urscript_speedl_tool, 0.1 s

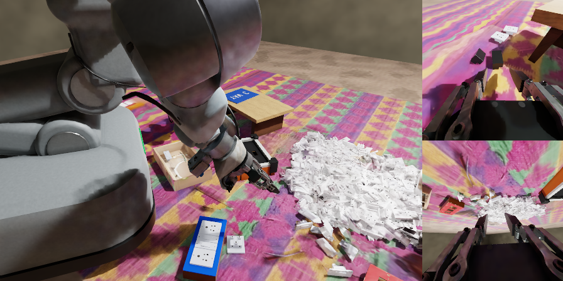R 168 492 584, 68 71 18, -25 0 97, 40. L -70 621 1317, 15 55 82, 98 0 -18, 49. Camera 663, 0 51 86, 100 0 0

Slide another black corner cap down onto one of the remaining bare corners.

speedl(in_tool([0.000, 0.000, 0.000, 0.00, 0.00, 0.00]), a=5) # right
rq_move(154) # right
speedl(in_tool([0.000, -0.004, 0.065, 0.13, 0.08, -0.05]), a=5) # left
rq_move(135) # left
